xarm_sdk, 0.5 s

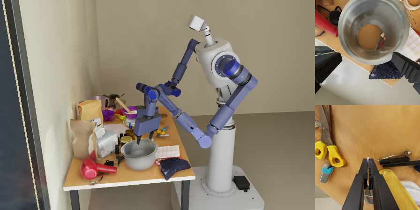R 425 -112 48, -2 -7 -100, 98 -18 -1, 2. L 479 359 185, 15 -21 -97, -80 -60 0, 81. Camera 560 1774 902, -10 -93 -34, -99 11 0
right.set_servo_cartesian([425.4, -111.6, 47.7, -179.7, 4.4, 79.7])
right.set_gripper_position(19)
left.set_servo_cartesian([479.4, 358.5, 185.3, 180.0, -14.9, -52.9])
left.set_gripper_position(838)

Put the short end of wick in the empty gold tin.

right.set_servo_cartesian([484.8, -37.6, 87.8, -180.8, -8.9, 69.1])
right.set_gripper_position(0)
left.set_servo_cartesian([479.0, 355.9, 184.8, 180.0, -14.8, -52.8])
left.set_gripper_position(846)
